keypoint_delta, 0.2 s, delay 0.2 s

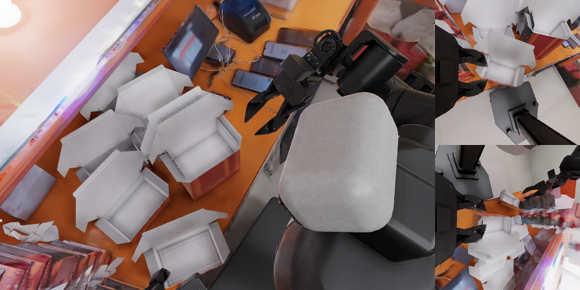R 89 747 380, -62 70 -35, -58 -10 81, 36. L -109 886 22, 9 91 40, 61 27 -74, 37. Camera 1032, 0 92 40, 100 0 0

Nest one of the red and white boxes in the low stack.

R500500499497500504502501497 L501510519491506450518521461
